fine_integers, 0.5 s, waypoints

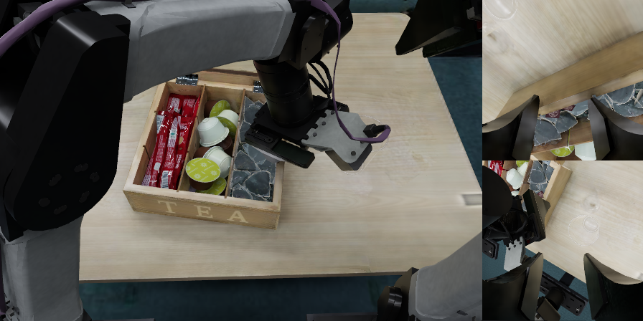R 303 -232 253, 36 50 -78, 32 -86 -40, 47. L 276 -88 79, -11 -29 -95, -76 64 -11, 56. Camera -44 -5 557, 52 -3 -85, -3 -100 1
30272,-23229,25295,-25661,-3039,-6086,4694,27639,-8817,7882,11973,-26420,3306,5582

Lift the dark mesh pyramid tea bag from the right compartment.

30271,-23230,25297,-25662,-3040,-6086,4834,27366,-8752,8452,12097,-25903,3769,5495
